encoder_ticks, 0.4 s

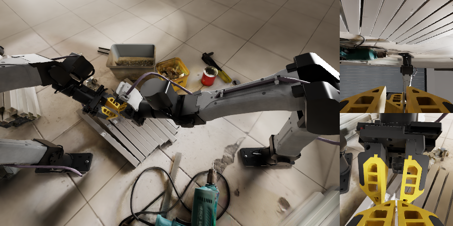R joints 75 112 72 20 0 0, 148 150 162, 24 91 -35, 97 -25 0, 0. L joints -25 79 49 -55 56 -98, 149 180 136, -30 -77 -57, 94 -35 -3, 19. Camera -82 -4 559, 47 -2 -88, -3 -100 1
2900,3325,2863,2275,2046,2043,0,1765,2950,2607,1418,2680,936,19

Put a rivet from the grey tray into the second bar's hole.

2897,3323,2862,2274,2051,2044,0,1815,3075,2718,1254,2698,1381,19
